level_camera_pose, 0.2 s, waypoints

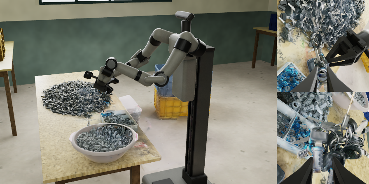R -215 728 1894, 11 43 -90, -63 -67 -40, 25. L -244 621 1788, -32 62 72, 34 -63 70, 11. Camera 856, 0 34 94, 100 0 0
R446682724511543410437433460025 L439655697468562572534437570011

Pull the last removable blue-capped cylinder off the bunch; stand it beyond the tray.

R446682724511543410437433460000 L439654696468562572534437570000
